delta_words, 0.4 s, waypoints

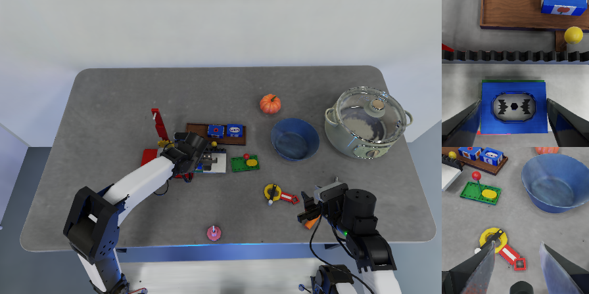R 255 734 246, -27 64 72, 93 -1 36, 40. L -94 840 393, 2 89 46, 100 -1 -1, 60. Camera 914, 0 88 47, 100 0 0

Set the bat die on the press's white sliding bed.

R right 1 tipaway 0 open 1 L left 1 down 9 near 1 tipaway 2 cw 1 close 35
